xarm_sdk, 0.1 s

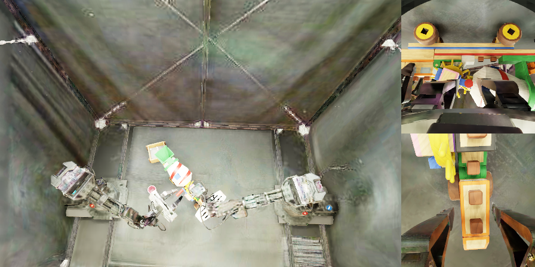R -33 -26 108, 23 19 -95, 71 -70 3, 47. L 6 103 140, 62 -60 -50, 70 72 0, 29. Camera -219 11 1244, 44 0 -90, 3 -100 2
right.set_servo_cartesian([-33.2, -26.2, 108.2, 178.3, -17.4, 46.0])
right.set_gripper_position(763)
left.set_servo_cartesian([5.7, 103.2, 140.2, 179.5, 60.0, 135.5])
left.set_gripper_position(473)

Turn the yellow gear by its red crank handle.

right.set_servo_cartesian([-31.6, -26.1, 111.0, 178.1, -17.7, 46.1])
right.set_gripper_position(838)
left.set_servo_cartesian([5.7, 103.2, 140.2, 179.3, 60.1, 135.2])
left.set_gripper_position(515)
